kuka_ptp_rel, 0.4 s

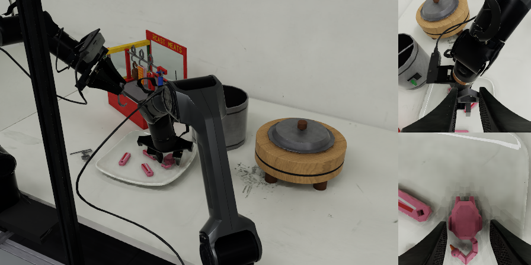R joints 51 121 -82 -25 39 54, 329 39 29, 39 10 -92, 27 -96 1, 42. L joints -19 60 -54 -42 55 76, 222 103 273, 36 -68 -64, -93 -28 -23, 21. Camera -546 -541 711, 76 42 -50, 49 -87 0

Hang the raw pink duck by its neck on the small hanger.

R: PTP_REL {A1 -0.04, A2 0.95, A3 0.00, A4 -0.54, A5 -1.21, A6 0.33}
R: GRIP(37.8)
L: GRIP(0.0)
